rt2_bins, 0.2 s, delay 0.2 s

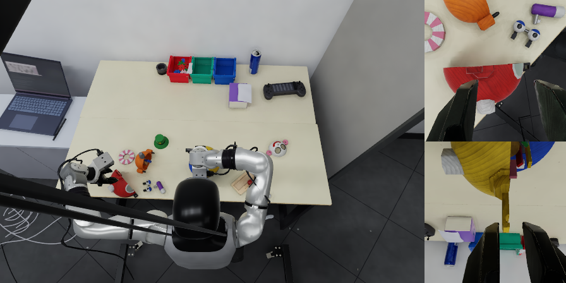R 296 16 197, 51 -2 -86, 2 100 -1, 19. L 210 357 165, 26 -37 -89, -76 -65 4, 45. Camera -110 -47 1058, 47 3 -88, 2 -100 -2

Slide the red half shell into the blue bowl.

0 128 128 128 128 128 128 199 124 137 121 135 132 130 121
